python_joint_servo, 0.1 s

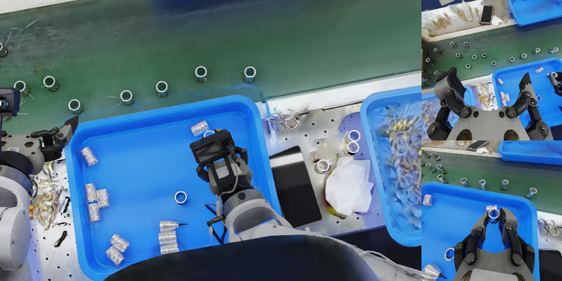R joints -69 -60 23 -99 -54 46 6, 416 -33 67, 88 24 -40, 27 -96 1, 23. L joints 89 -83 -93 -127 78 -6 -65, 452 244 223, 80 -11 -59, -15 -99 -1, 121. Camera 185 -2 1039, 23 -3 -97, -13 -99 0
right.servo_j([-1.201, -1.055, 0.398, -1.721, -0.943, 0.810, 0.098])
right.gripper.move(0.023)
left.servo_j([1.560, -1.455, -1.622, -2.218, 1.359, -0.108, -1.128])
left.gripper.move(0.121)

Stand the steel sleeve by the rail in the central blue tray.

right.servo_j([-1.258, -1.106, 0.456, -1.665, -0.999, 0.760, 0.094])
right.gripper.move(0.000)
